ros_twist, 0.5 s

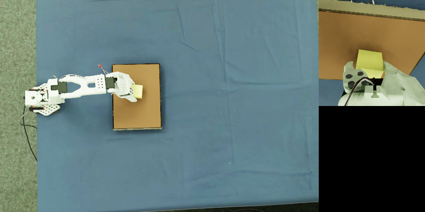R 285 18 61, 39 3 -92, -10 100 -1, 46. Camera 334 -131 1209, 3 8 -100, 100 -3 3

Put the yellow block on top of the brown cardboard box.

twist: {linear: {x: -0.024, y: 0.001, z: 0.063}, angular: {x: 0.00, y: 0.00, z: 0.00}}
gripper: {position: 0.058}
